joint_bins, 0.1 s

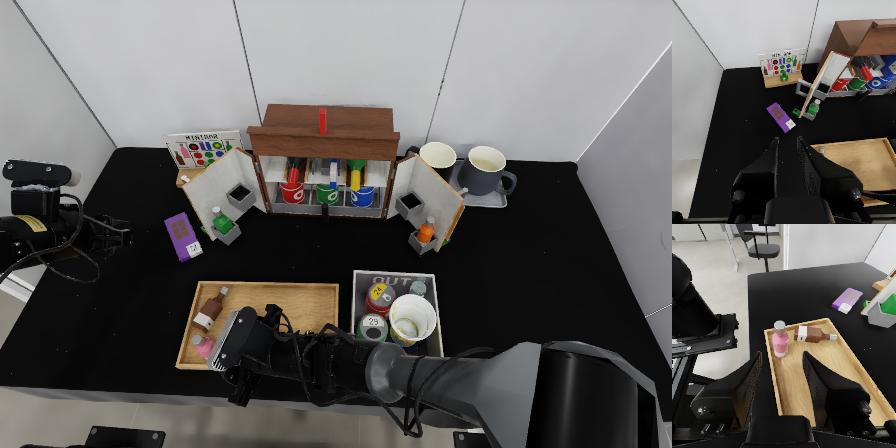R joints 64 105 -50 -35 -16 27, 168 128 77, 20 81 -55, 97 -24 0, 51. L joints -5 60 -55 -1 47 1, 299 286 221, 65 -6 -76, -8 -100 0, 22. Camera 21 -49 638, 57 1 -82, 2 -100 0

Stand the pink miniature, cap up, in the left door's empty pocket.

128 128 128 128 128 128 131 129 126 129 130 128 125 60
